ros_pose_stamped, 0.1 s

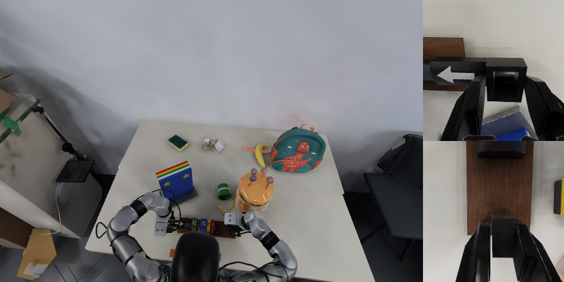R 254 -133 31, 0 43 -90, 100 0 0, 14. L 254 163 41, -3 -2 -100, 0 100 -2, 34. Camera -78 -38 1030, 64 3 -77, 8 -100 3
right_pose: {position: {x: 0.2539, y: -0.1334, z: 0.0313}, orientation: {x: -0.692, y: -0.689, z: -0.155, w: 0.154}}
right_gripper: {position: 0.0140}
left_pose: {position: {x: 0.2540, y: 0.1632, z: 0.0412}, orientation: {x: 0.000, y: -1.000, z: 0.012, w: 0.014}}
left_gripper: {position: 0.0339}

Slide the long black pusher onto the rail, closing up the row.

right_gripper: {position: 0.0000}
left_pose: {position: {x: 0.2532, y: 0.1508, z: 0.0412}, orientation: {x: -0.002, y: -1.000, z: 0.019, w: 0.016}}
left_gripper: {position: 0.0000}
